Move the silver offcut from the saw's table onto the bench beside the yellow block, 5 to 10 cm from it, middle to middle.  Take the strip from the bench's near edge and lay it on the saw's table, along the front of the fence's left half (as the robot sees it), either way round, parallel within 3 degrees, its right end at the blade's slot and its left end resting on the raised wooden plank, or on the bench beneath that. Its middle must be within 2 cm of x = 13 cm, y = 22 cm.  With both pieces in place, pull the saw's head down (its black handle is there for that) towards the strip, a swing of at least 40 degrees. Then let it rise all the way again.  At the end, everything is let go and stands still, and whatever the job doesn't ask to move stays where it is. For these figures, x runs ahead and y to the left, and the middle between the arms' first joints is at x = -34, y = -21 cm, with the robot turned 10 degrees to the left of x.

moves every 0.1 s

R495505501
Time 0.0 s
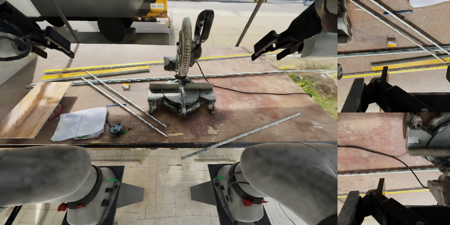C554 R589554351501588548400502497088e580515201 L408553348498587550400499497088e429514198

R489511502498499500500
R474526506496498500500
R459538510495498500500
R446549514494498501500
R440556516492498501500
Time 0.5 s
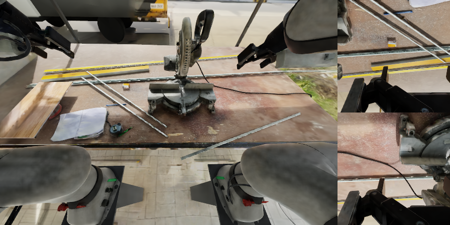C554 R578566352500590543400503494088e581512205 L408553348498587550400499497088e429514198

R438559516491498501500
R438559516491498501500
R438558517491498502500
R438559517491498502500
R439559518491498502500
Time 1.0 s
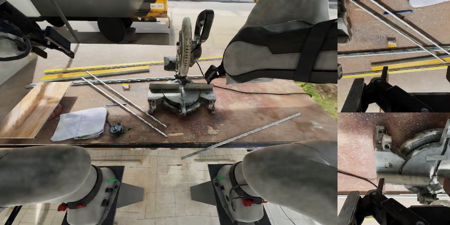C554 R557588357499594534401503489088e581499222 L408553348498587550400499497088e429514198

R439560520491498502500
R442558525491498502500
R445556531491498502500
R452551535492499502500
R458548537493500502500
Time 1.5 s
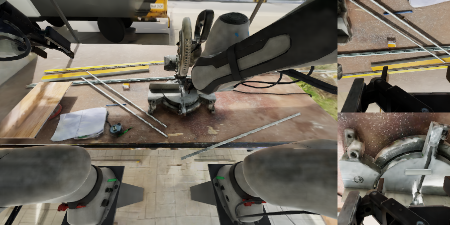C554 R539609363497597525401501484088e575488250 L408553348498587550400499497088e429514198

R468540534495500501500
R475533531496501500500
R483522525
R487513519
R492505514
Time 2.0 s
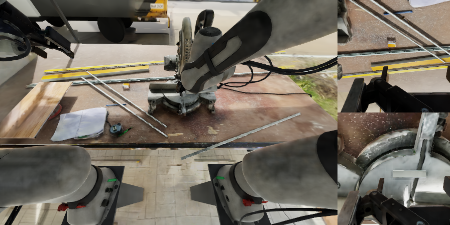C554 R531620371497598520401500484088e571488271 L408553348498587550400499497088e429514198

R495501509
R497499507
R498498505
R498498505
R498499505
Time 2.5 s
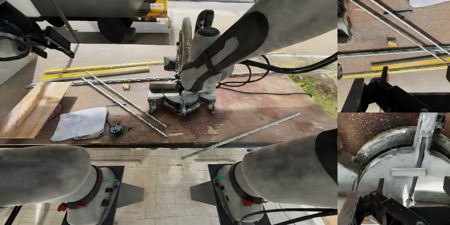C554 R530620372497598520401500484088e570488273 L408553348498587550400499497088e429514198

R499499505
R499500503
R499501502
hold
hold
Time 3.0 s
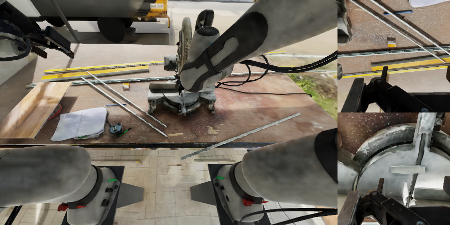C554 R530620373497598521401500485088e570488273 L408553348498587550400499497088e429514198

hold
hold
hold
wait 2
R501504503
R500508506
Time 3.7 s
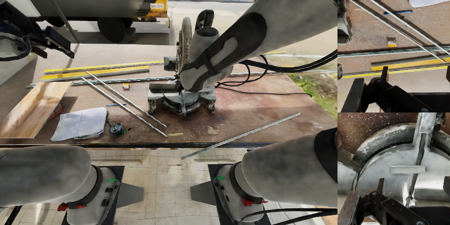C554 R530620373497598521401500485088e570488275 L408553348498587550400499497088e429514198

R500517509500502500500
R499525512
R498529511
R497530509
R498526507
